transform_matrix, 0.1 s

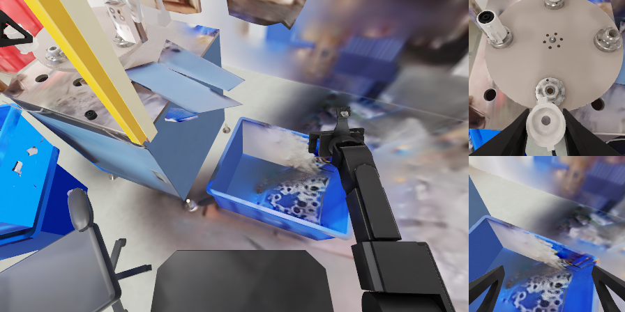R 602 -268 566, 83 -7 -55, 0 -99 12, 99. L 679 499 829, 64 -19 -75, -31 -95 -3, 37. Base. Camera 218 23 1093, 50 0 -87, 0 -100 0
right matrix: 0.559 -0.001 0.829 0.602 0.102 -0.992 -0.071 -0.268 0.823 0.124 -0.554 0.566; gripper: 0.099
left matrix: 0.703 -0.310 0.640 0.679 -0.248 -0.950 -0.188 0.499 0.666 -0.027 -0.745 0.829; gripper: 0.037
base: 0.000 0.000 0.000

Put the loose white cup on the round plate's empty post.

left matrix: 0.690 -0.344 0.637 0.683 -0.267 -0.939 -0.217 0.493 0.673 -0.020 -0.740 0.825; gripper: 0.018
